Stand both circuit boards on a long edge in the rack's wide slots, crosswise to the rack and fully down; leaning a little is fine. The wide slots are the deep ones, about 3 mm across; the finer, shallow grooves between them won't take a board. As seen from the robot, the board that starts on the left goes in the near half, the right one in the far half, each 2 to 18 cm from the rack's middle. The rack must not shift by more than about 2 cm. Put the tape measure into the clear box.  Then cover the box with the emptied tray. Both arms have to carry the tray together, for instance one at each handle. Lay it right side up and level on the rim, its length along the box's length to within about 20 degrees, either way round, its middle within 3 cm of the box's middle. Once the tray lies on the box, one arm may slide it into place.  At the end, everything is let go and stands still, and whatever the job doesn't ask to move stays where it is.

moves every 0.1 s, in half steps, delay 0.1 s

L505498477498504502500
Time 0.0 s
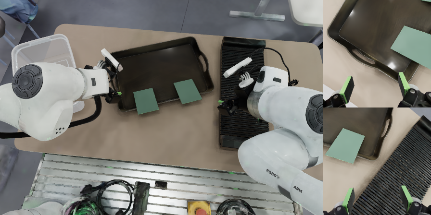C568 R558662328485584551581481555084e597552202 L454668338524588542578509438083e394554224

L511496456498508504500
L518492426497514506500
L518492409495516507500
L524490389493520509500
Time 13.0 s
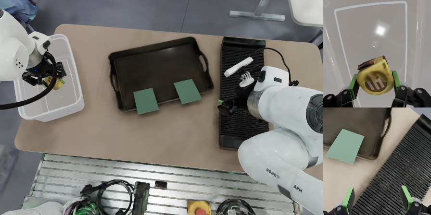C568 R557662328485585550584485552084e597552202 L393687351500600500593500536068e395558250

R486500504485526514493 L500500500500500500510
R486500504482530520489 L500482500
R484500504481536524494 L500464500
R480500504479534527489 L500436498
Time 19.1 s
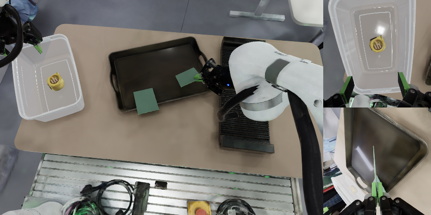C568 R530661345445572541544567441002e589556225 L393640351500600500593500536083e392554233

R518486502491518477498
R519484504491518477498
R519484504493518477498
R519484504493518477498
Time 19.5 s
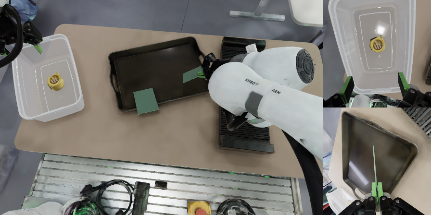C568 R534657347463582544546557432002e590555222 L393640351500600500593500536083e392554233

R521486504493520475498
R523484507491522473498
R527480511491524471498
R528478513490526469498
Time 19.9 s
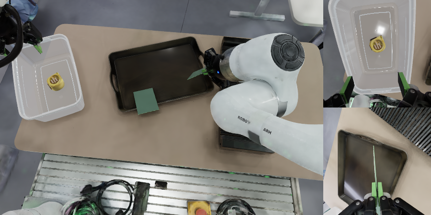C568 R539654348486590542544544422002e591555222 L393640351500600500593500536083e392554233

R530480513490528465498
R530484515490530461498
R532486518490532461498
R532486518490532461498
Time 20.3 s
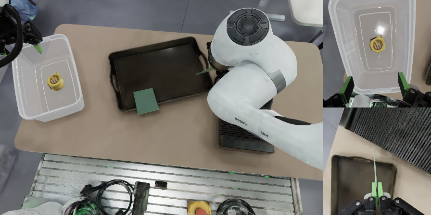C568 R546651350519592535535527410002e587557227 L393640351500600500593500536083e392554233

R534492518490532461498
R536494520489532459498
R538500520487530459498
R538502520488532461498
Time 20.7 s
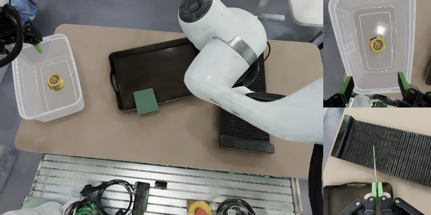C568 R555650353552583519519511402002e579564240 L393640351500600500593500536083e392554233

R539506522490532461498
R541508522490530461498
R541522524490530461498
R545530523488532463498
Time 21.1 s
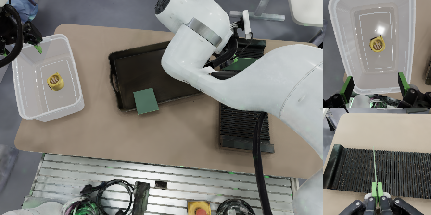C568 R565653357576566498497501400002e569579255 L393640351500600500593500536083e392554233

R535544522491522475498
R524550519494512485498
R515538508497504492498
R513530505
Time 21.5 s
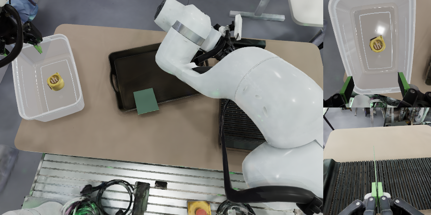C568 R572662360583554486485497401002e563594266 L393640351500600500593500536083e392554233

R504516504
R502506500
R498498498
hold
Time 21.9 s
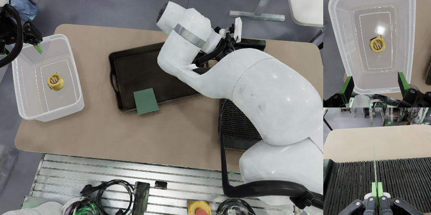C568 R573664361583553486485498401002e563596267 L393640351500600500593500536083e392554233

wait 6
R500510500
R500520498
R500524498
R498520500
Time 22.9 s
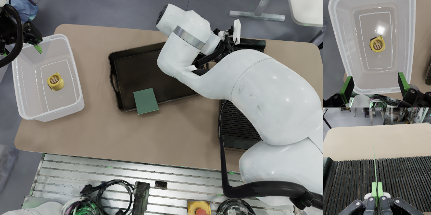C568 R572668360583554486485497401002e562596267 L393640351500600500593500536083e392554233

R498512500
R498510500
R500510502
R500510504
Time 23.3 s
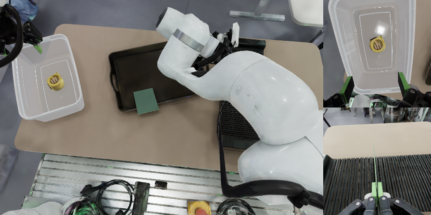C568 R572669360583553486485497401002e562597267 L393640351500600500593500536083e392554233

R500510504
R501510506
R499508506
R499506506
R499506506
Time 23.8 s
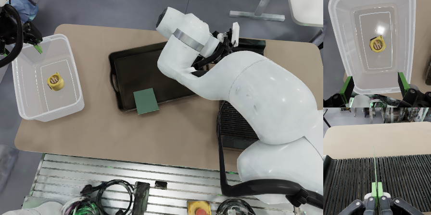C568 R572670361583554486485497401002e562597267 L393640351500600500593500536083e392554233

R500502504
R500502502
R502508500500500502498
R502510500
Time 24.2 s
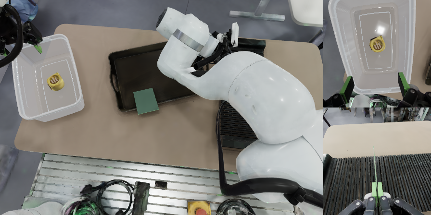C568 R572670361583554486485497401002e562597267 L393640351500600500593500536083e392554233

R504510498500500504498
R502508498
R502508498500500504498
R500508498
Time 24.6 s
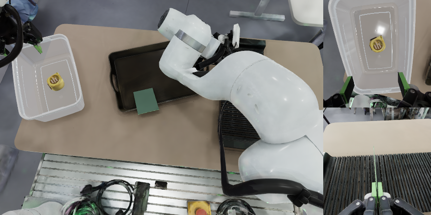C568 R573671361582555486486497401002e563596267 L393640351500600500593500536083e392554233

R500508500
R500508500
R498510500
R500500500
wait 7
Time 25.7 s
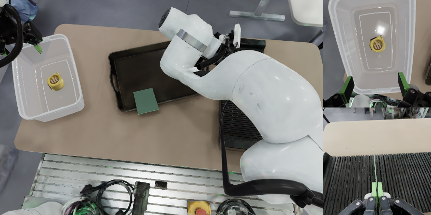C568 R573671361582556486486497401002e563596267 L393640351500600500593500536083e392554233

R500500500500500498531
R500500500500500498531
R500500500500500498529
R500496502500500500521
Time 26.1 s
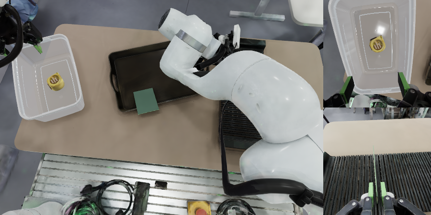C568 R573672361582556486485497401021e563596267 L393640351500600500593500536083e392554233

R490484503500500500513
R478474504
R460460505496496504500
R448452506495494509500
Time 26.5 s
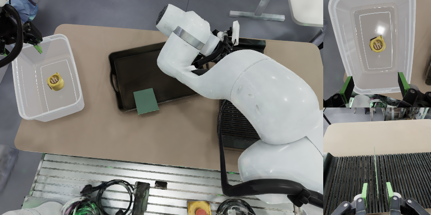C568 R567665362581557487488496401034e562595266 L393640351500600500593500536083e392554233

R444448506489484525500
R444450506482476540500
R449462494483472548500
R450476482484472550500
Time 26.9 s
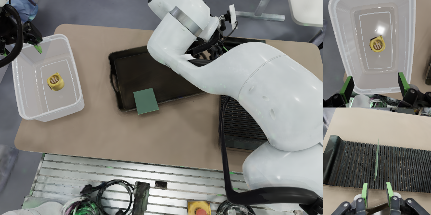C568 R556655363566575492505485401034e565589263 L393640351500600500593500536083e392554233

R444500464490472551500
R445506456492472553500
R446512448498472553500
R444516446500472552500
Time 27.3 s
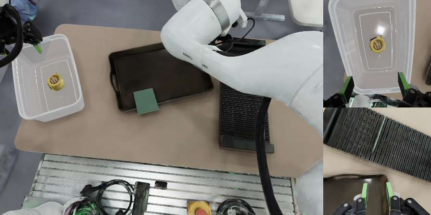C568 R543655355534594498532486406034e576572252 L393640351500600500593500536083e392554233

R439520443504474552500
R441516442508476553500
R443514442512478553500
R441514440514480551500
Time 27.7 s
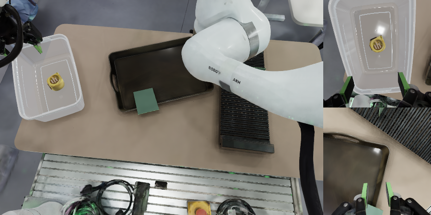C568 R530657344496600506551507414034e584561237 L393640351500600500593500536083e392554233

R439514443519482546500
R439512445521484544500
R445512444523488540500
R448512450522490538500
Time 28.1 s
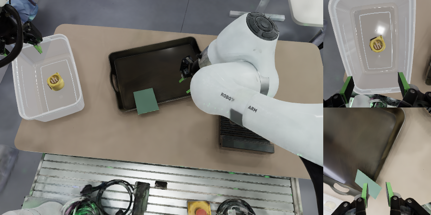C568 R517659332464592517555536424034e587555224 L393640351500600500593500536083e392554233

R451512455524492534500
R453512459523492530500
R462516470523496524500
R467522476520498520500
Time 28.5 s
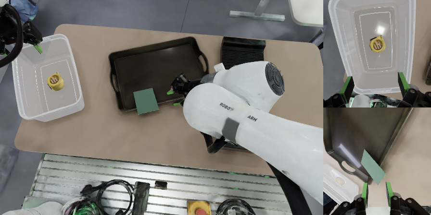C568 R507662323444578528549558435034e586555219 L393640351500600500593500536083e392554233

R472530483520500516500
R472534487518500516500
R480542498515500512500
R487550506513500511500
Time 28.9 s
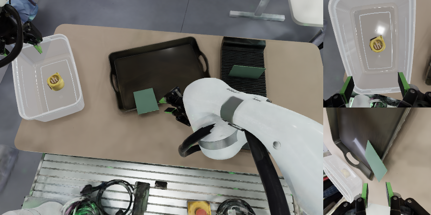C568 R501669320436568537543571444034e583556223 L393640351500600500593500536083e392554233

R491548509511500507500
R493538511509502505500
R499518506
R500506502
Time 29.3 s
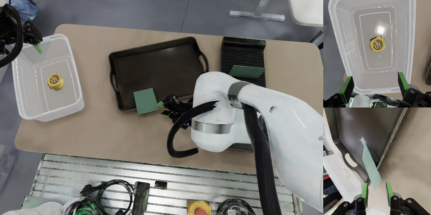C568 R499677321434563540540575448034e581558229 L393640351500600500593500536083e392554233

hold
hold
hold
hold
hold
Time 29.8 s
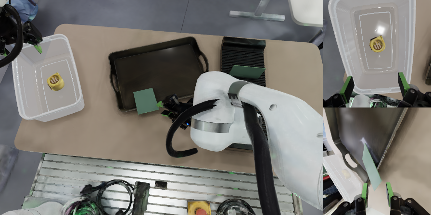C568 R499677321434563541540575448034e581558230 L393640351500600500593500536083e392554233

hold
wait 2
R493506505
R485514510
R474526519
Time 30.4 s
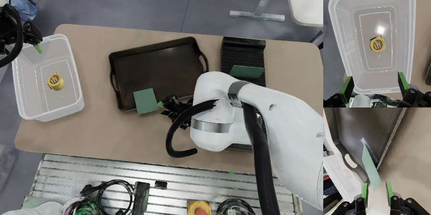C568 R498678321434563541539575447034e580559232 L393640351500600500593500536083e392554233

R468534524
R470528522
R478520517
R491508509502500500466
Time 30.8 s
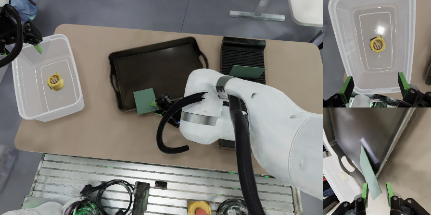C568 R492683325434563541540575448033e576563238 L393640351500600500593500536083e392554233

R498504504502500500466
R500502502500500500468
R498500502500500500477
R498500502500500500487
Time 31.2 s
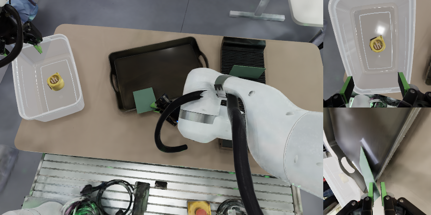C568 R492683326434563541539576448012e576563239 L393640351500600500593500536083e392554233

R500506498500500498489
R498496502500500498489
R495486509500500498489
R490466517
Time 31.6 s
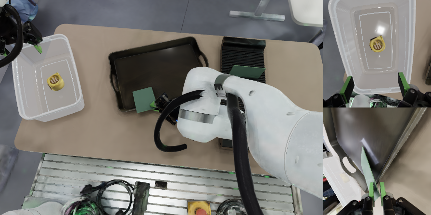C568 R491682327434563541540576448010e576563238 L393640351500600500593500536083e392554233

R488456521
R489444523498500500492
R488440521498500500494
R493446513
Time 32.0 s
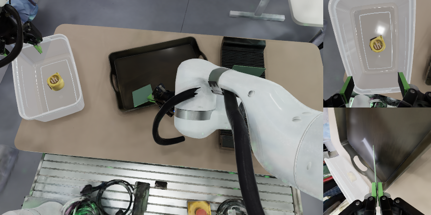C568 R489671331434563541540575448002e577562236 L393640351500600500593500536083e392554233

R494448505
R502472500
R502490500
hold
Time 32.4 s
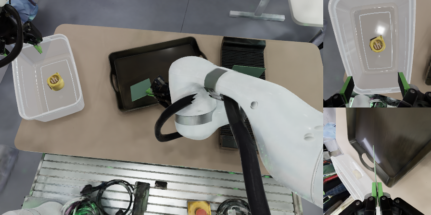C568 R489665332434563541540575447002e578560233 L393640351500600500593500536083e392554233

R498498502
R498496502
R498496502
R498496502
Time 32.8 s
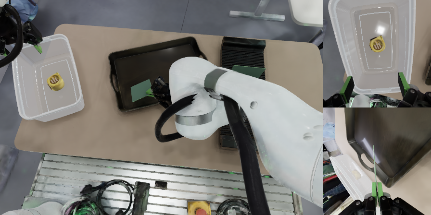C568 R488665332434563541540575448002e578560233 L393640351500600500593500536083e392554233

hold
hold
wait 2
R510492499496496504498
R520484500493492509498
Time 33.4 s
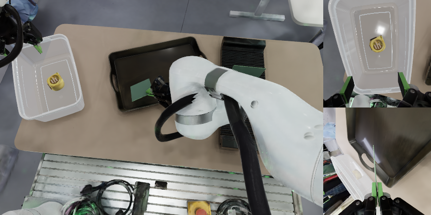C568 R488664332433562540539576448002e580559232 L393640351500600500593500536083e392554233

R536474498487486510498
R542470495481484510498
R549464492472482505498
R558462493468480502498
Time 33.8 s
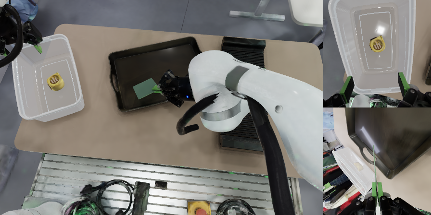C568 R496658332425561525539572442002e585557229 L393640351500600500593500536083e392554233

R564466493461480490498
R562470495460480484498
R562476497461484472498
R562480499460488466498
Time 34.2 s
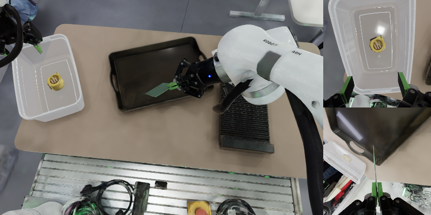C568 R510651330430571496553549431002e589557229 L393640351500600500593500536083e392554233

R564490499463494454498
R564492501466498450498
R563496501474504445498
R563498501478506444498
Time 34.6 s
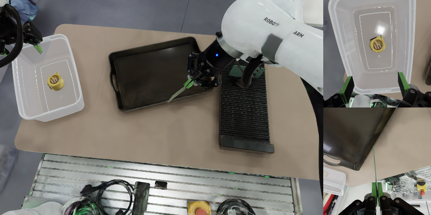C568 R523649330458587475565510425002e589559236 L393640351500600500593500536083e392554233

R561502501483510442498
R559504501487512441498
R557504504495514440498
R557504504497516440498
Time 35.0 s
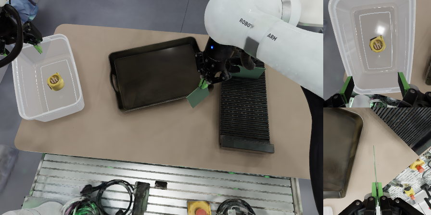C568 R536650329494595468555477420002e585563242 L393640351500600500593500536083e392554233

R555504504503518439498
R551502504507518441498
R549502503514518442498
R549502503518520444498
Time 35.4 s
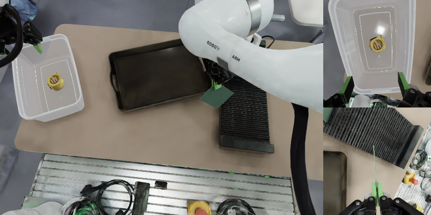C568 R547650329530591471530462413002e580566245 L393640351500600500593500536083e392554233

R549504504522520443498
R549504504522520445498
R547510503526518447498
R549518504530516448498
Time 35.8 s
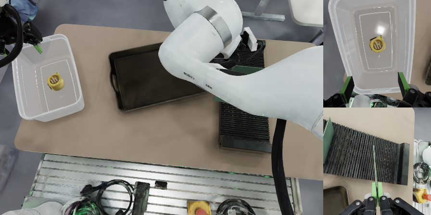C568 R557652329560576477502470405002e574568246 L393640351500600500593500536083e392554233

R547526503531514452498
R543528503529514456498
R535532504521510469498
R527538503516504480498
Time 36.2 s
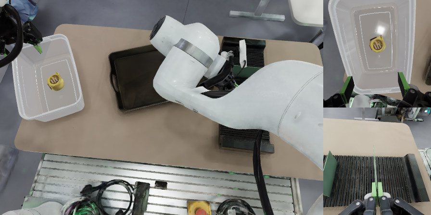C568 R566660329580558484486491401002e570571248 L393640351500600500593500536083e392554233

R521534504513502488498
R519528504511502489498
R509514505507502493498
R501504506
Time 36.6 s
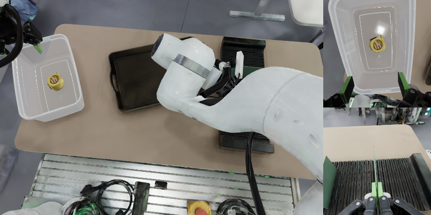C568 R569665329583554485484496401002e569573249 L393640351500600500593500536083e392554233

R498494504
R500494502
R502498502
hold
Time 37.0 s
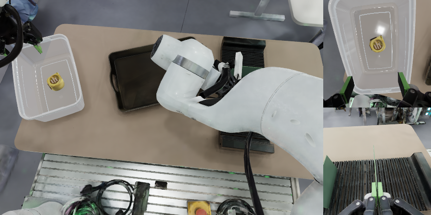C568 R568665329583554485484497401002e568573250 L393640351500600500593500536083e392554233

R500508500
R498520498
R498526500
R498522502
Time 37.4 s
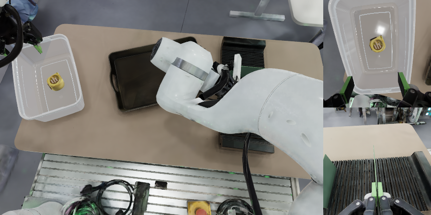C568 R568668329583554486485497401002e568574250 L393640351500600500593500536083e392554233

R500514502
R500512500
R500512502
R500510504
R500510504
R499508506
R499506508
R499506508
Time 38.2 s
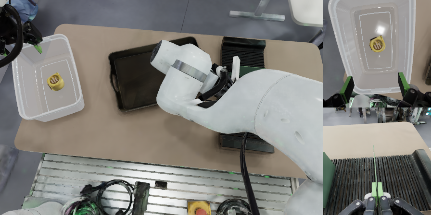C568 R568669330583554486484498401002e567575251 L393640351500600500593500536083e392554233

R501504506
R501504506
R500506504498500502498
R502508500
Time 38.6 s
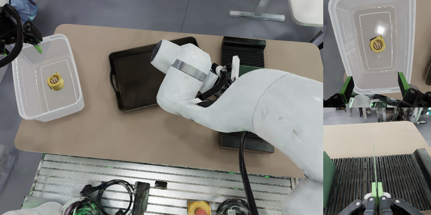C568 R568670330583554486485497401002e567575251 L393640351500600500593500536083e392554233

R502506498500500504498
R502508496501500506498
R502508496
R502510498
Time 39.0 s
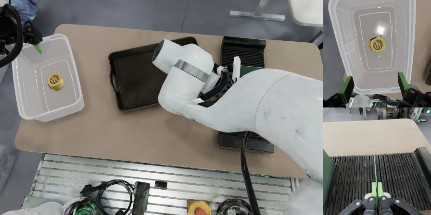C568 R569671330581556486485497401002e568575251 L393640351500600500593500536083e392554233

R500508498
R500508498
R500508498
R500508498
R500500500
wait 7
R500500500500500500532
R500500500500500500532
